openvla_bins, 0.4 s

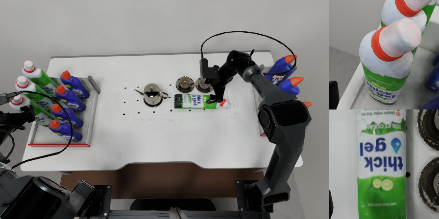R 187 -77 853, -31 40 86, 2 -90 43, 92. L -507 13 680, -24 -39 89, 93 -34 11, 91. Camera 862, -3 -41 -91

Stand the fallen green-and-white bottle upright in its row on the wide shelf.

116 146 164 129 126 129 236 128 128 128 128 128 128 235
